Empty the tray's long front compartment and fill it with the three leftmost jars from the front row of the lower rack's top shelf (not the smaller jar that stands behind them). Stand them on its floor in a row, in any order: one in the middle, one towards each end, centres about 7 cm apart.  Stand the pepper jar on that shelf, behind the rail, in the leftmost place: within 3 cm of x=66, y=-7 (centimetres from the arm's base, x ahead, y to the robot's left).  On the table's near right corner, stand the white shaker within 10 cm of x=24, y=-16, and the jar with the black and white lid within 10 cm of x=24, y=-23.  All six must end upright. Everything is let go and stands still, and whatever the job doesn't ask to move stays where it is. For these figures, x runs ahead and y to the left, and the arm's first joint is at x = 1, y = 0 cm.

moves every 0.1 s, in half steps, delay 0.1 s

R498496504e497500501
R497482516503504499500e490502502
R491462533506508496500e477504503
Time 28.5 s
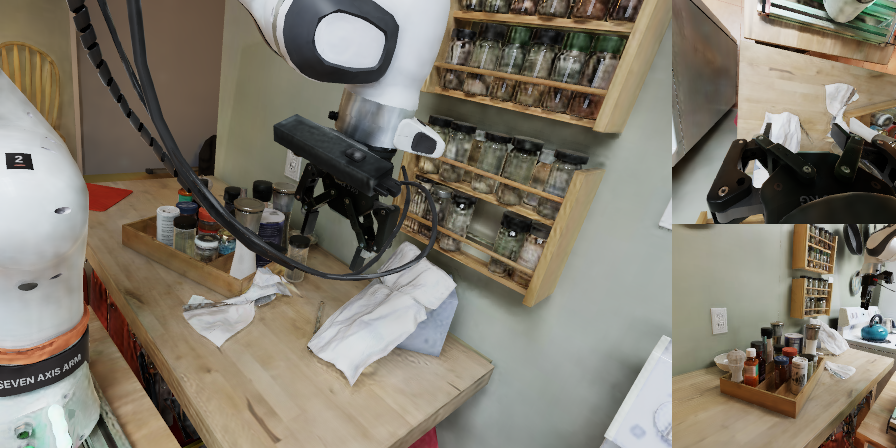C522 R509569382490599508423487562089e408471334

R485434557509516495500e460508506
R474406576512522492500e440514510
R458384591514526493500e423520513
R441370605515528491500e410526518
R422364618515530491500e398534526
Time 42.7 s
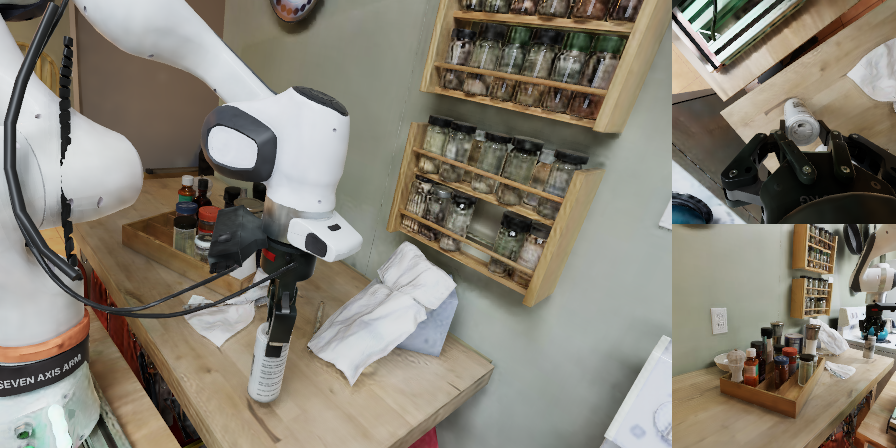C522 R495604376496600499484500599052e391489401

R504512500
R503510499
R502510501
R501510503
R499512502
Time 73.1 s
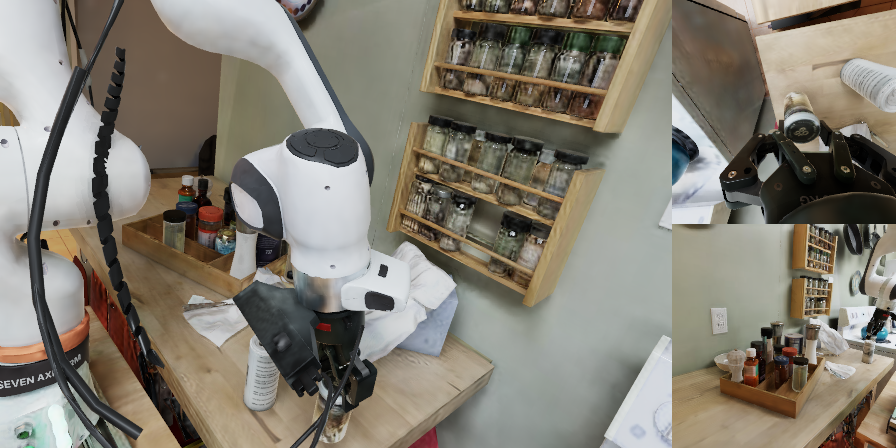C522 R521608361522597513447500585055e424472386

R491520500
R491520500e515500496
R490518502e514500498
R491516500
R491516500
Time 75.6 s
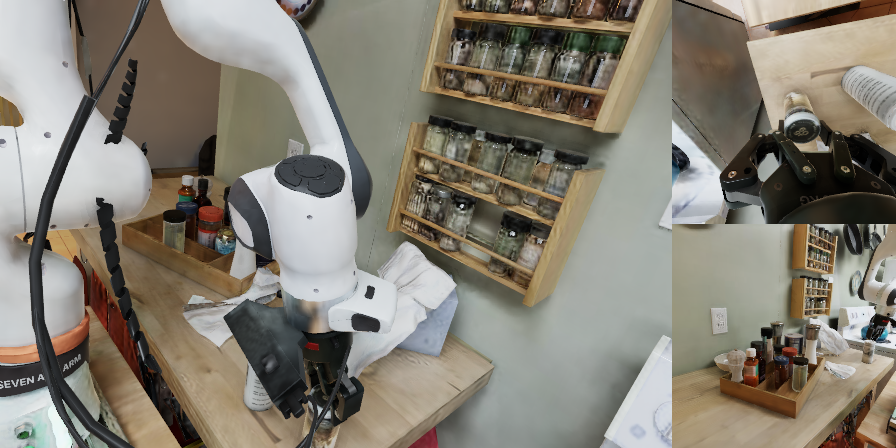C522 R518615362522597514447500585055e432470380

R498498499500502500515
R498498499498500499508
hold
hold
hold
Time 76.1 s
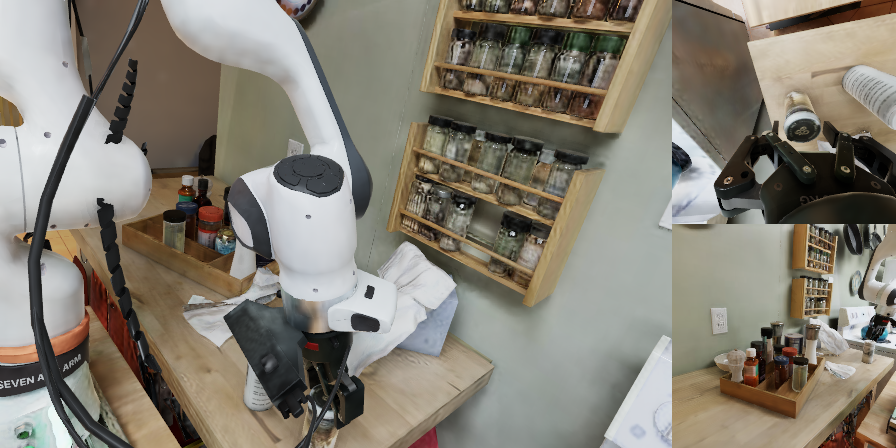C522 R519615362522597514447500585070e432470380

hold
hold
hold
hold
R498474504
R499448502
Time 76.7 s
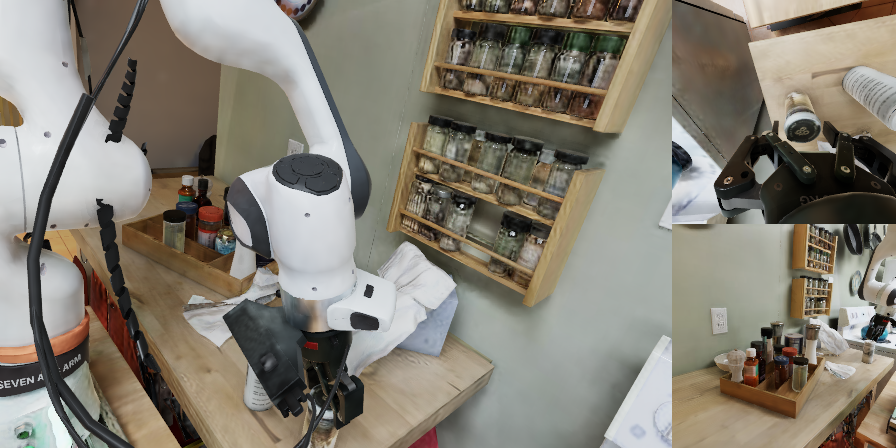C522 R518615362522597513447501585070e430471381

R503404508506500496500
R505368509506498492500
R504342515508498486500
R500332520509496484500
R495332524512496483500
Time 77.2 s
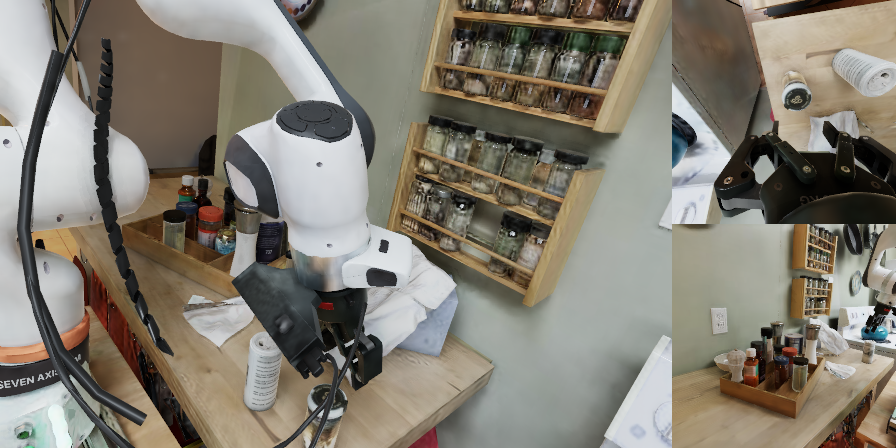C522 R522597365527594521444498583070e413476392

R494336523515494482500
R500342533516494483500
R508346541516494483500e430546519
R519356555518494484500e450532508
R525364564518494484500
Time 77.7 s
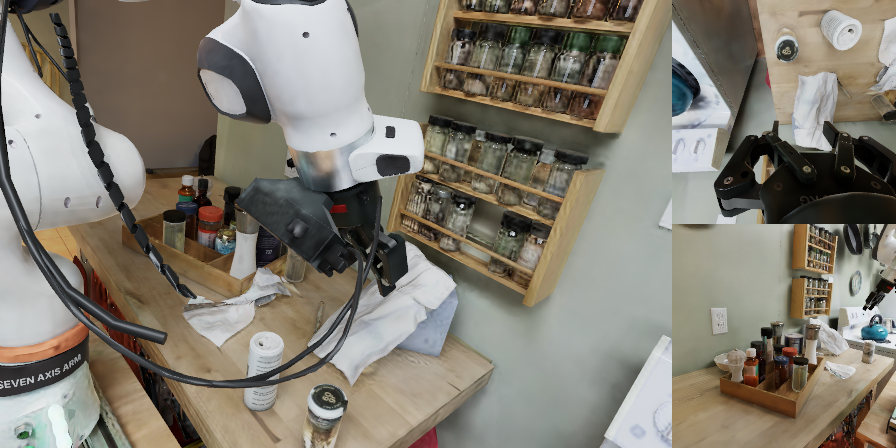C522 R524566373540586532438500578070e391487398

R536376580520494485500
R543382592523494484500
R550394602525494485493
R555402606526494486493
R553422595522496490493
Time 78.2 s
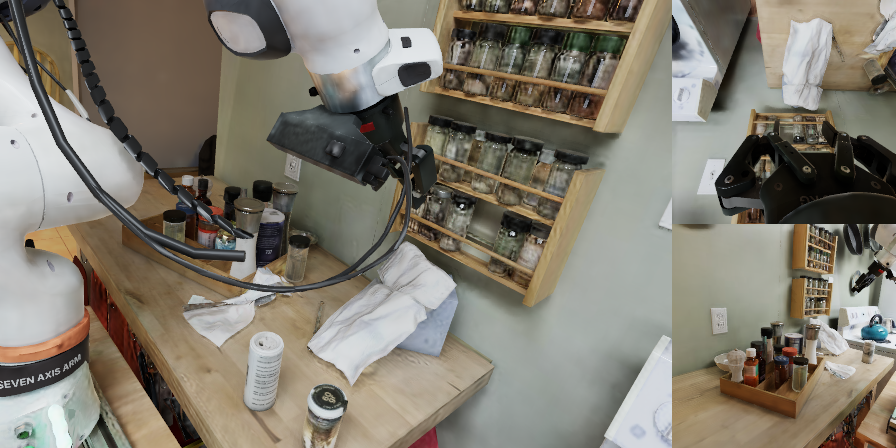C522 R531542391549575545432502573065e385491398

R555442582519498493500
R558454571516500494500
R551470547514502498500
R551470547512502497492
R554466551512502497492
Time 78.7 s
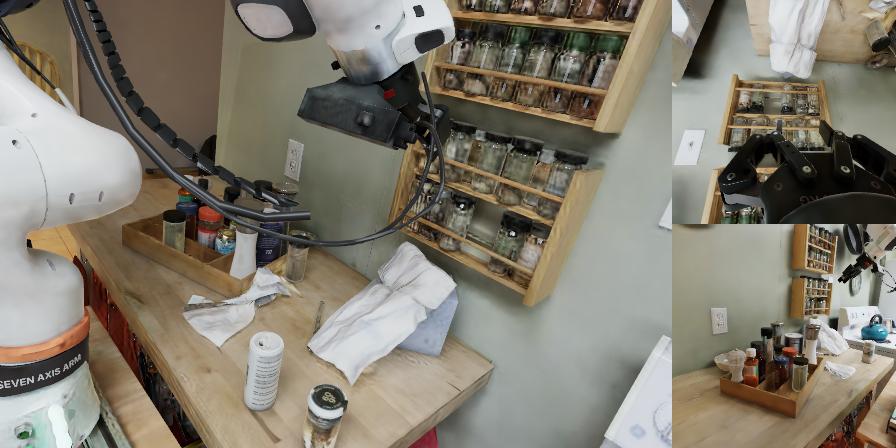C522 R537531407553566554428501569060e385489396

R558462560513500495495
R551468547512500497500
R553468547512500497500
R554468545511500494500
R555470543511500494500
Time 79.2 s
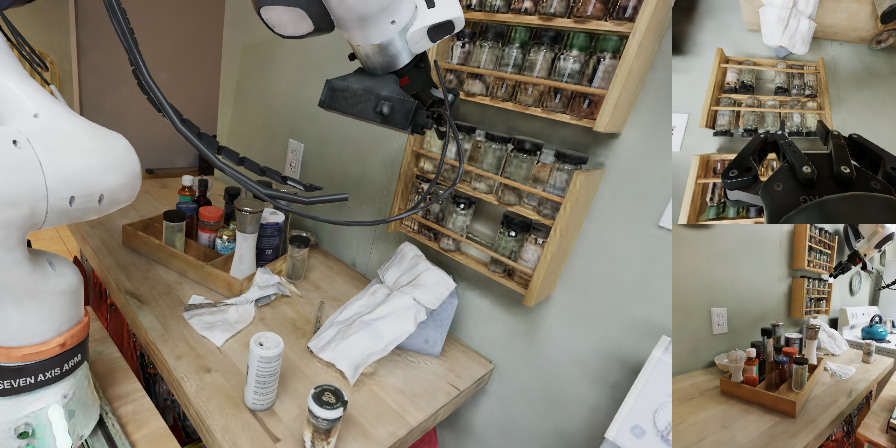C522 R542524420555559559426501568052e388487395

R551474537509498495500
R546478525508500497500
R543482516508500497500
R542484508505502498500
R540488505505502498500
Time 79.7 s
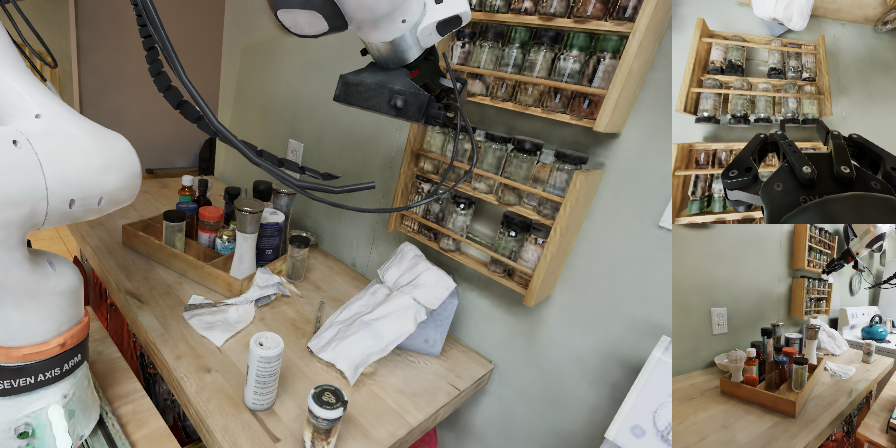C522 R546519429556553563425501566052e391484394

R539488502
R538490500505502498500
R538490498
R538490498
R537492495
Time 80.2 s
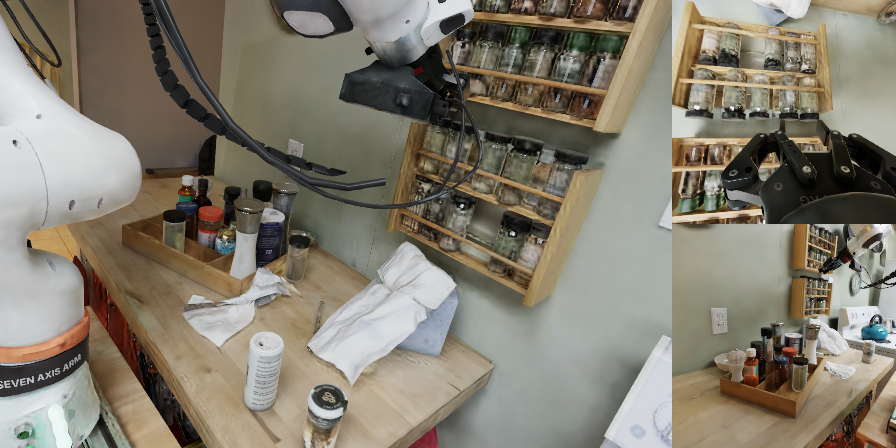C522 R548518433556551565424501565052e393483394

R535494490
R533496485
R533496480
R532498479
R528498482
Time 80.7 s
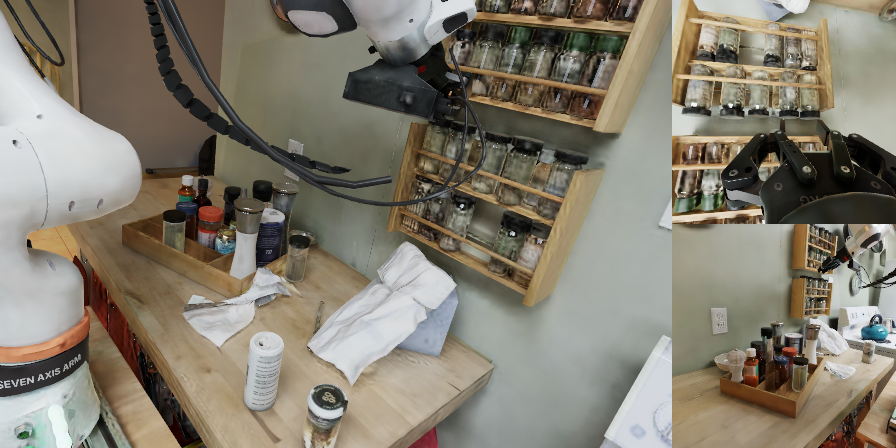C522 R549517434556551565424501565052e394483394

R524500487
R521498488
R518500489
R518500489
R519500487
R519500487
R517500486
R517500486
R517500486
R517500486
R517500486
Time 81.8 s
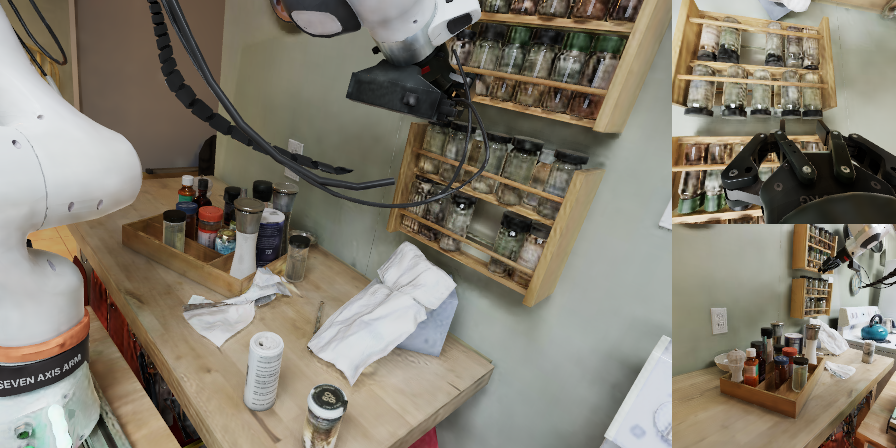C522 R550517433557550565424500565052e395482393

R516500490
R512500492
R508500497
hold
hold
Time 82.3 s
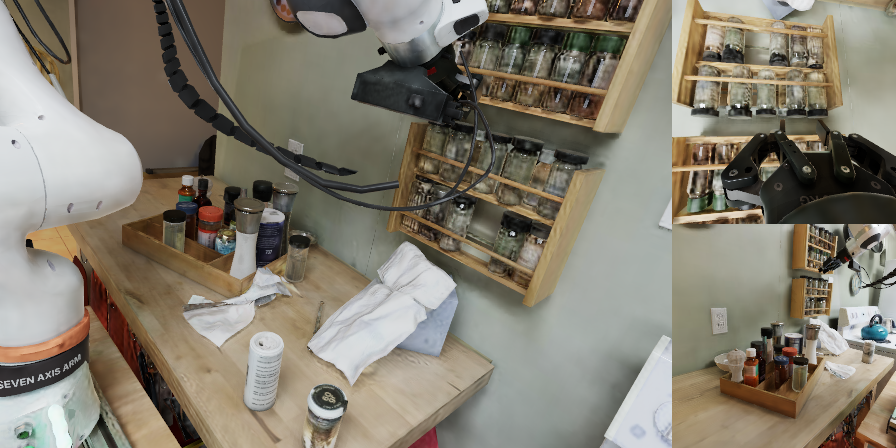C522 R552516432557550565425499566052e397481393

hold
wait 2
R507516508
R516530518498498499500
R524542529
R532546537
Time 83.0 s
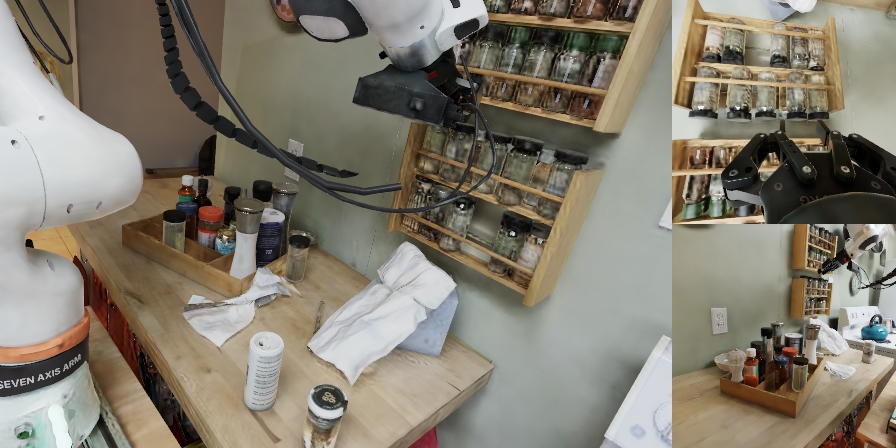C522 R553519433557551564425501566052e399480393

R533542537
R534536536
R528524530
R526516525505498498500
R522510523
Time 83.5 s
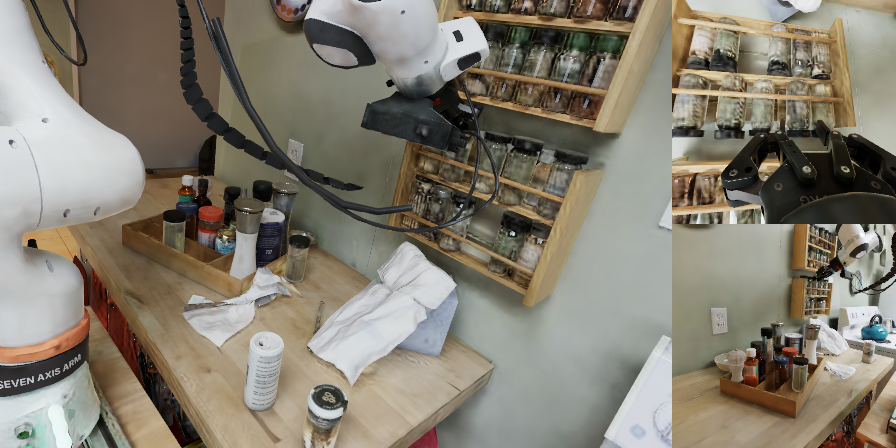C522 R558527439557552564425501566052e405478394

R520508523
R520508523
R520508523
R519508522
R518506519
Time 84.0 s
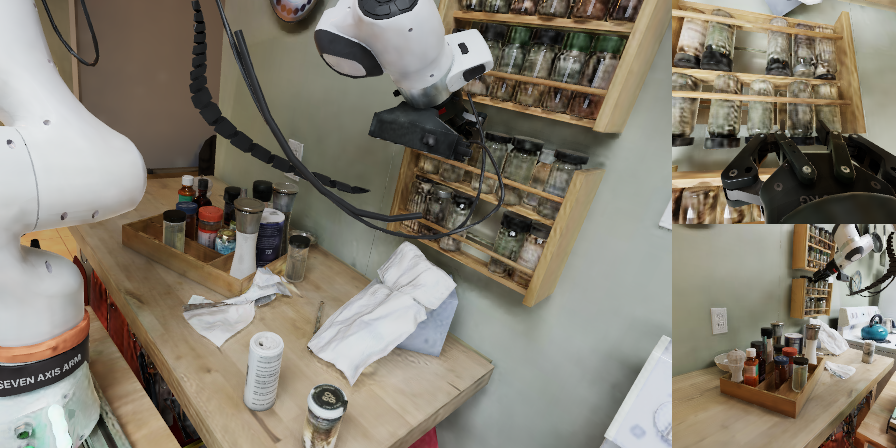C522 R562530443556552565424501565052e411477393

R514506517
R515504516
R513504515
R515504516
R510502511
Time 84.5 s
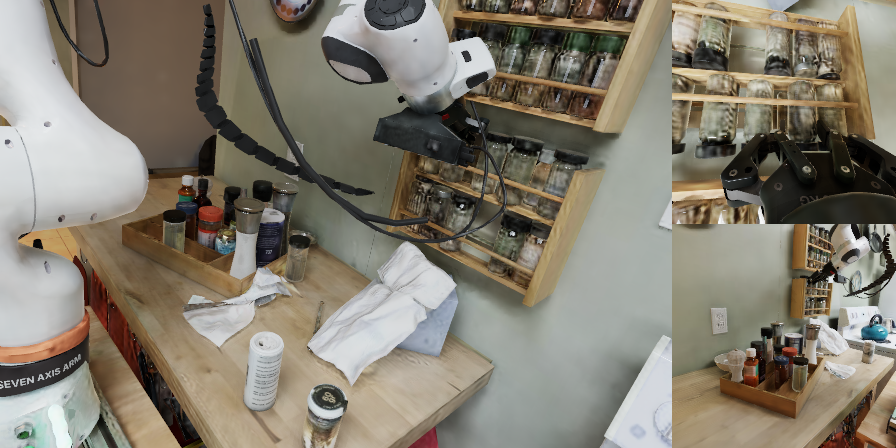C522 R564532445556551565424501565052e414476393

R507500508
R504498506
R502496505
R500496504
R500496504
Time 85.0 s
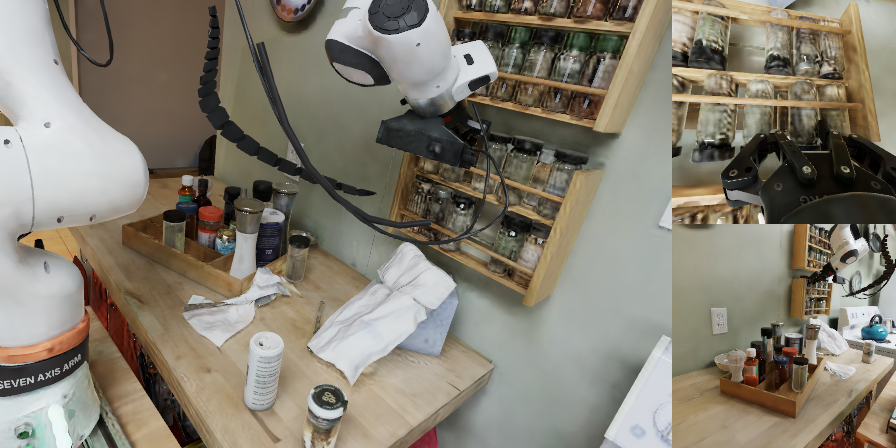C522 R565533446556551565424501565052e416475392

R500498504
R500498504
R501498503
R501496503
R501496503
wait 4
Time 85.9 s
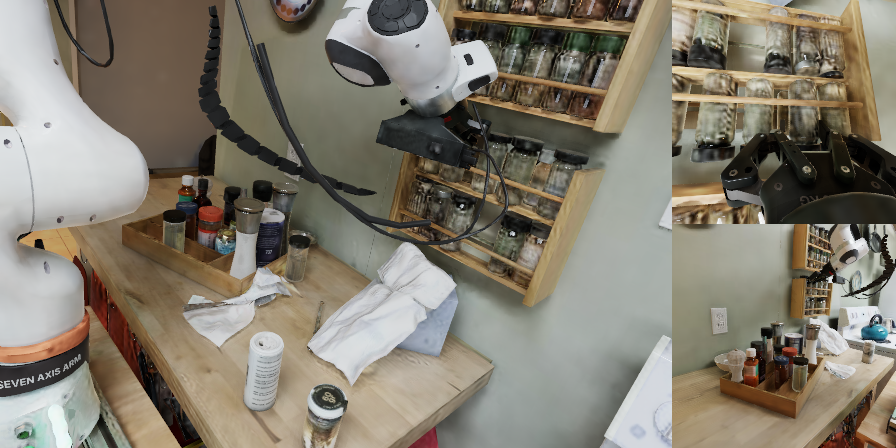C522 R565532447556550565424501565052e416475393

hold
R497500501500500500460
R498500499500500500460
R498500499500500500460
R498500499500500500460
